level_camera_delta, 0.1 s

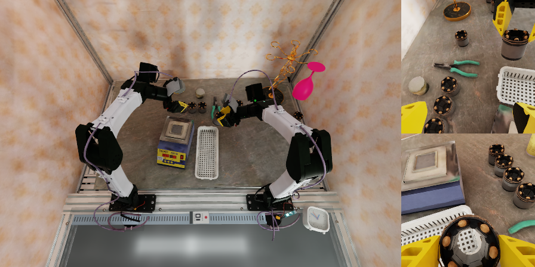R 97 681 470, -80 57 19, 31 12 94, 49. L -76 613 522, 81 53 25, 20 15 -97, 77. Camera 852, 0 87 49, 100 0 0

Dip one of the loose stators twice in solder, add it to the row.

R474474488506481508456 L517517465489502507501
